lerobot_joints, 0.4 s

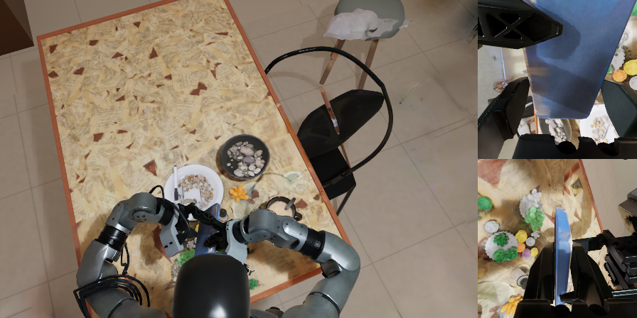R joints -67 -45 41 -25 -3 -9 71, 202 40 203, -8 68 -73, 25 73 64, 12. L joints -62 59 -41 12 -11 -58 -73, 247 55 181, -11 -74 -66, -19 67 -72, 69. Camera -2 -27 1080, 44 0 -90, -1 -100 0
{"right_j1.pos": -67.0, "right_j2.pos": -44.6, "right_j3.pos": 40.7, "right_j4.pos": -24.6, "right_j5.pos": -2.9, "right_j6.pos": -8.8, "right_j7.pos": 71.4, "right_grip.pos": 15, "left_j1.pos": -62.3, "left_j2.pos": 58.9, "left_j3.pos": -41.3, "left_j4.pos": 12.3, "left_j5.pos": -11.3, "left_j6.pos": -58.0, "left_j7.pos": -72.7, "left_grip.pos": 85}

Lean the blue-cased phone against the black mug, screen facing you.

{"right_j1.pos": -67.0, "right_j2.pos": -44.6, "right_j3.pos": 40.9, "right_j4.pos": -24.7, "right_j5.pos": -3.1, "right_j6.pos": -8.8, "right_j7.pos": 71.2, "right_grip.pos": 0, "left_j1.pos": -62.5, "left_j2.pos": 59.3, "left_j3.pos": -41.8, "left_j4.pos": 12.3, "left_j5.pos": -11.3, "left_j6.pos": -58.2, "left_j7.pos": -72.4, "left_grip.pos": 72}
